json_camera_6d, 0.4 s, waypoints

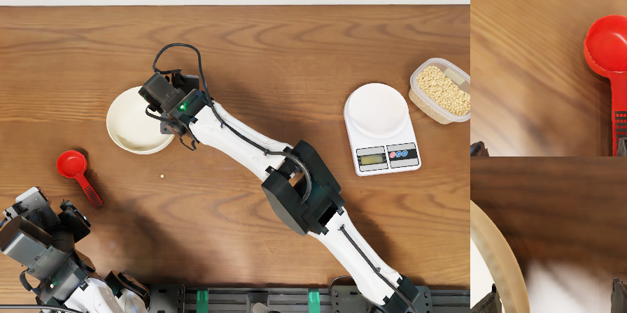R -123 -88 932, -15 -7 99, 99 3 15, 49. L -364 118 787, -43 -35 83, 80 -57 18, 58. Camera 894, -1 -32 -95
{"right": {"position": [-0.123, -0.088, 0.932], "rotation": [0.040, -0.997, -0.069, 0.988, 0.029, 0.153], "gripper": 0.049}, "left": {"position": [-0.364, 0.118, 0.787], "rotation": [-0.411, -0.747, -0.523, 0.804, -0.568, 0.178], "gripper": 0.058}}

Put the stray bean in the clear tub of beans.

{"right": {"position": [-0.122, -0.063, 0.834], "rotation": [-0.155, -0.984, -0.083, 0.966, -0.169, 0.194], "gripper": 0.044}, "left": {"position": [-0.364, 0.118, 0.787], "rotation": [-0.411, -0.747, -0.522, 0.804, -0.567, 0.178], "gripper": 0.058}}
